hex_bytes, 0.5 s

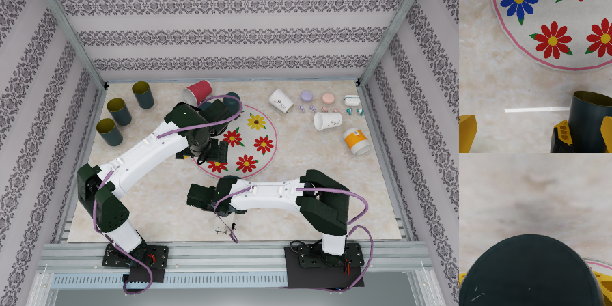R -10 886 331, 8 90 43, -99 1 15, 67. L -89 746 419, -2 97 25, 100 3 -6, 92. Camera 955, -1 87 50, 100 1 0

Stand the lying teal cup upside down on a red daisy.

8038037FD8067FA7FC5BE800800800800800800001
